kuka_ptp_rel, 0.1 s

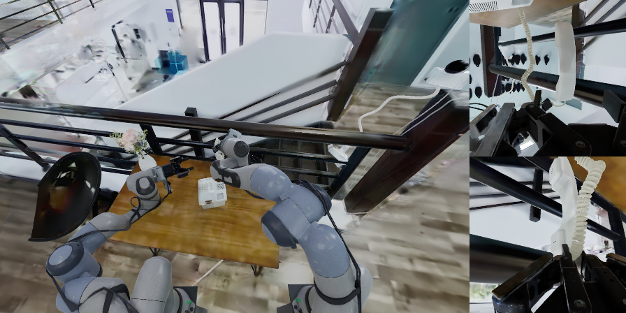R joints 44 34 -14 -96 20 179 -13, 738 111 265, 68 33 -66, -47 88 -4, 12. L joints 85 94 -78 -118 11 154 92, 673 288 184, 49 -86 -15, 87 50 -2, 80. Camera -54 20 1126, 63 1 -77, -1 -100 -2

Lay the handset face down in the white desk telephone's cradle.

R: PTP_REL {A1 0.13, A2 -0.44, A3 0.51, A4 0.23, A5 -0.61, A6 -1.27, A7 -1.13}
R: GRIP(0.3)
L: PTP_REL {A1 -0.05, A2 -0.27, A3 0.07, A4 -0.09, A5 -0.34, A6 0.19, A7 0.07}
L: GRIP(79.1)
